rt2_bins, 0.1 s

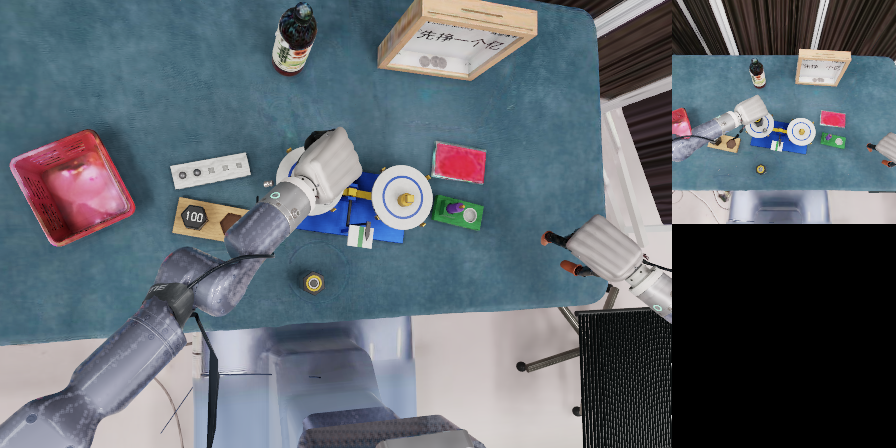R 324 -376 150, -18 18 -97, 72 70 0, 48, tips -15 90 129, -26 136 140, -29 76 89, -43 78 74, -58 79 61. L 470 90 165, 0 0 -100, 49 -87 0, 13, tips 4 98 113, 25 112 140, 23 80 76, 40 82 68, 57 81 60. Camera 350 246 894, 5 -25 -97, -3 -97 25

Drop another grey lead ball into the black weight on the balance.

0 128 128 128 128 128 128 125 128 128 128 128 128 128 128 128 128 128 128 128 128 128 128 128 128 125 128 128 128 255 128 128 128 128 128 128 128 128 128 128 128 128 128 128 128
